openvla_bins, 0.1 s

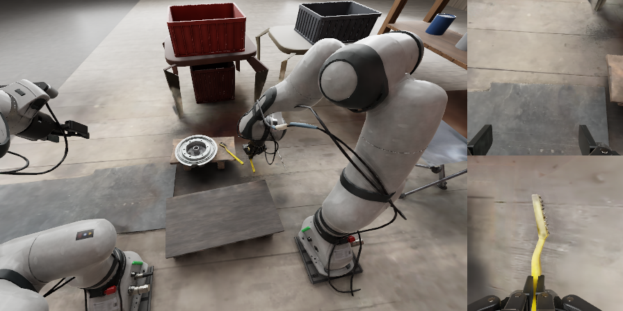R 93 5 990, -20 64 74, 97 1 25, 8. L -521 -57 594, -7 18 98, 99 -13 10, 89. Camera 821, 0 -63 -78

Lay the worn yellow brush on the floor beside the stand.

130 123 132 128 128 128 1 128 128 128 128 128 128 255
